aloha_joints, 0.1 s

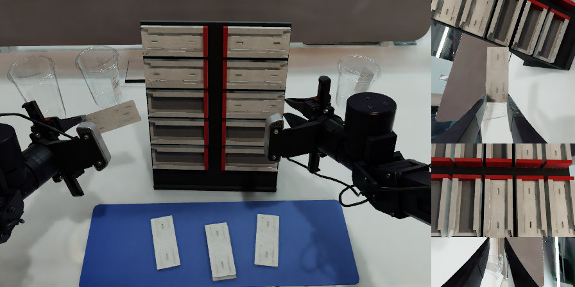R joints 14 108 68 24 -14 -86, 528 -121 182, 83 48 -28, 33 -1 94, 23. L joints -1 101 53 32 24 71, 502 236 164, 88 -40 -27, -41 -30 -86, 38. Camera 8 10 708, 64 0 -77, -1 -100 -1
[-0.012, 1.771, 0.934, 0.555, 0.411, 1.247, 0.43, 0.252, 1.879, 1.182, 0.419, -0.247, -1.493, 0.26]

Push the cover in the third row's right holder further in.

[0.006, 1.803, 0.979, 0.568, 0.488, 1.302, 0.31, 0.256, 1.888, 1.190, 0.424, -0.231, -1.486, 0.26]
